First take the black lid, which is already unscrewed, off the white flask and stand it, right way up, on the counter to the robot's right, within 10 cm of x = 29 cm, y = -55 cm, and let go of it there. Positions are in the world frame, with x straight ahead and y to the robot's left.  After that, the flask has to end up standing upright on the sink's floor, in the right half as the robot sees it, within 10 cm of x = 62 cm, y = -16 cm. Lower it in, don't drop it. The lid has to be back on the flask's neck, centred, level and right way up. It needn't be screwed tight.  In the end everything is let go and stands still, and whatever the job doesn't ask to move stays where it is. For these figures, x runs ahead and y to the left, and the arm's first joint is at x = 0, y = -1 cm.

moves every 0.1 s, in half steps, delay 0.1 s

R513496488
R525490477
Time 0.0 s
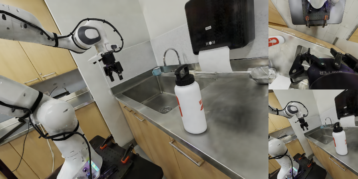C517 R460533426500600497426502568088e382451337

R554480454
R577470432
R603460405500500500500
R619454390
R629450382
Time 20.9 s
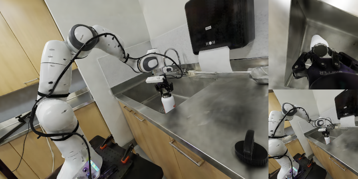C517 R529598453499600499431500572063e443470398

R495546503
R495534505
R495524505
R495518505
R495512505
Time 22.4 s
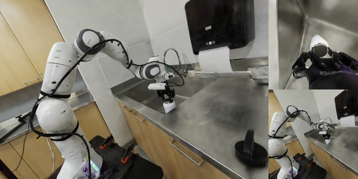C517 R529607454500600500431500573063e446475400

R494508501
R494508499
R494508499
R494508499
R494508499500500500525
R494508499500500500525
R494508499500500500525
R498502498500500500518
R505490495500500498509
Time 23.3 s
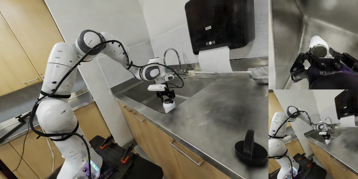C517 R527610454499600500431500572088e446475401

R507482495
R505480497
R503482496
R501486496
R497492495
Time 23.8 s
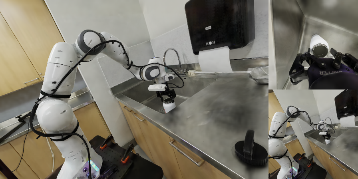C517 R529608454501600501431500572088e446475400

R495498493
R493500492
R495488493
R497474495
R498438498
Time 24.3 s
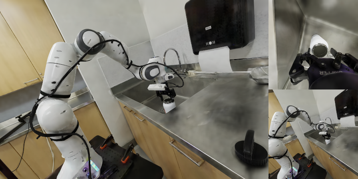C517 R528607454500600501431499573088e445473399

R498408498
R498370489
R500344480
R507350444
R512366413
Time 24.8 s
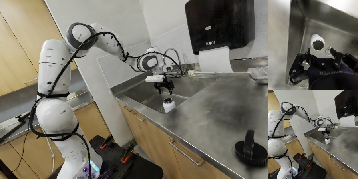C517 R529585452500600502431498573088e440466393

R519408367
R526444334
R529476310
R531492302
R532498305496500499500
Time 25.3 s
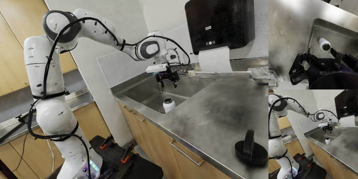C517 R535573423499600502432498573088e435457380

R533498311
R536496316
R540496316
R544496317
R546496318
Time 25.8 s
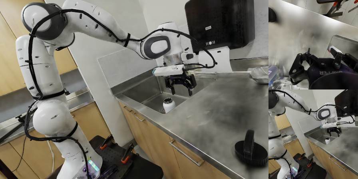C517 R540573385498600501432498573088e435455370

R548496320
R552498321
R555498324
R562500321498502498500
R565506326
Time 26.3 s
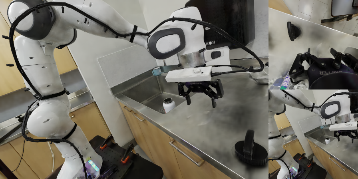C517 R545572349500600501432499573088e438456362

R568510330
R565522356
R562532378
R554540419
R547544451
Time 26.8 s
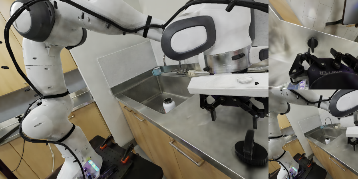C517 R550574321500600501433499574088e446460358

R539532479
R536520495
R533510501
R530504502
R528502502
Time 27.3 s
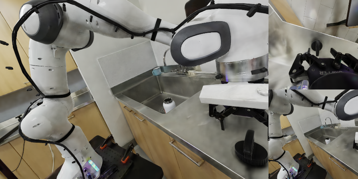C517 R552578318499600500433499574088e450464357

R526504501
R522506503
R516506501
R508504502
hold
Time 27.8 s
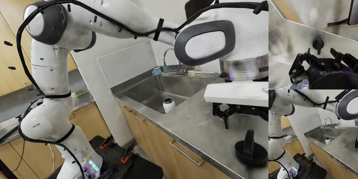C517 R555579318500600500432500574088e452465357

hold
R496496499
R496498499
R496498501
R497498504
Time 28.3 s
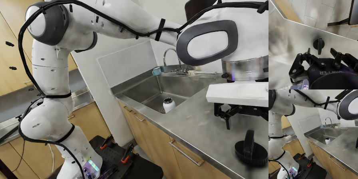C517 R556579318499600500432500574088e453466357

R497498504
R497498504
R496498501
R496498501
R496498501
R496516501500500498479
R494534501500498498479
R494544499500498498460
R499548496498498498471
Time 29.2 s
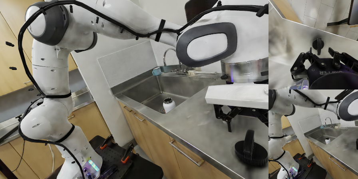C517 R554581319499600501432498574065e453466357

R506538493498498498481
R509528494498498498491
R511520494
R512514492
R512512492
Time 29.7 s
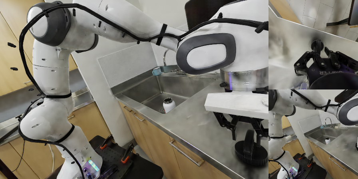C517 R553584319498600502432497573045e454467357

R512512492
R510512492
R507510495
R505506497
hold
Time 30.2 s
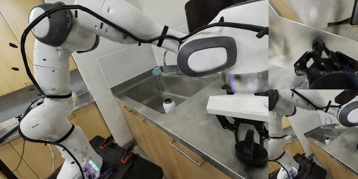C517 R555586318499600500432499573045e455467357

R502496500
R502496500
R502496500
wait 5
R498500500500500500460
R498500500500500500460
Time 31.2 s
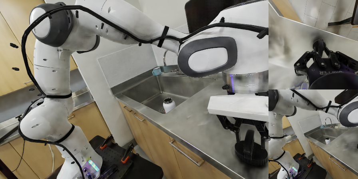C517 R555586318500600500431500573043e455468357

R498500500500500500460
R498500502500500500468
R498500502500500500478
R498500502500500500482
R498500502500500500482
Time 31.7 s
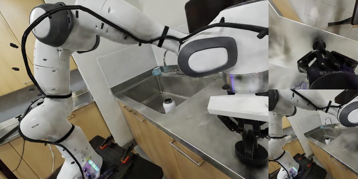C517 R555586318500600500431500573018e454467357

R498500502500500500482
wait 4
R498480502
R498462502
R494438517
R491420535
R480426576
R469442608
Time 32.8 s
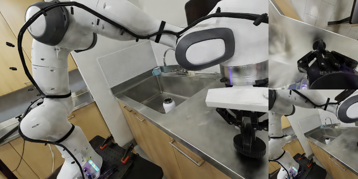C517 R556578322502600502431500572018e451465358

R456466644495506505490
R445482664495506505490
R444490672495508503490
R446492671494508501490
R449492665494510499490
